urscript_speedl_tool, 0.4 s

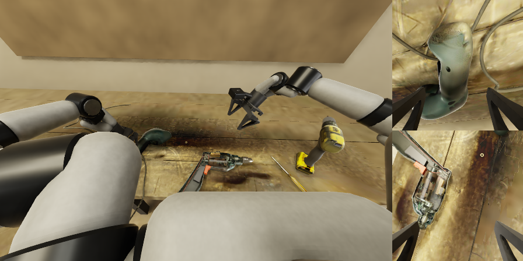R 163 344 394, -53 84 -13, -24 0 97, 89. L -297 453 357, 8 97 21, -95 1 32, 73. Base. Camera 535, 1 72 69, 100 -1 0

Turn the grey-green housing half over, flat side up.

speedl(in_tool([0.000, 0.000, 0.000, 0.00, 0.00, 0.00]), a=5) # right
rq_move(3) # right
speedl(in_tool([-0.006, -0.009, 0.028, 0.00, 0.00, 0.00]), a=5) # left
rq_move(46) # left
set_base([0.000, 0.000, 0.000])
